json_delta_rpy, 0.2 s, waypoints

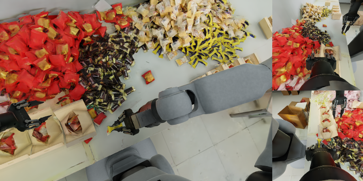R 235 3 138, 0 53 -85, 100 -4 -2, 18. L 395 217 140, 12 -56 -82, -98 -21 0, 57. Camera 265 38 801, 11 -25 -96, -37 -91 19

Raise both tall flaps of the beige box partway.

{"right": {"position": {"x": -30.4, "y": 59.8, "z": -16.8}, "rotation": {"roll": -4.3, "pitch": -1.1, "yaw": 3.3}, "grip": 0.13}, "left": {"position": {"x": 11.5, "y": -10.0, "z": -6.2}, "rotation": {"roll": 2.1, "pitch": 0.6, "yaw": -5.9}, "grip": 0.47}}
